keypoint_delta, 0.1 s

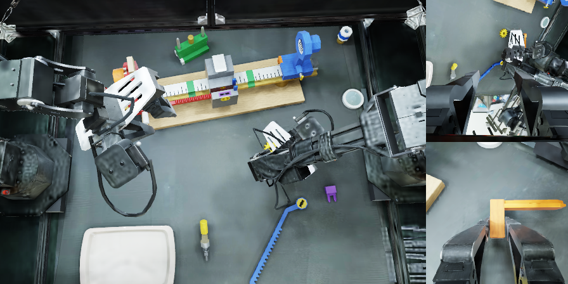R 234 851 245, 64 61 46, 59 -1 -80, 18. L -87 534 185, 51 86 7, 77 -49 40, 43. Camera 885, 0 96 27, 100 0 0

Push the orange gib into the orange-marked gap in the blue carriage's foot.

R509482505518516455494512482 L500500500504498502497502498
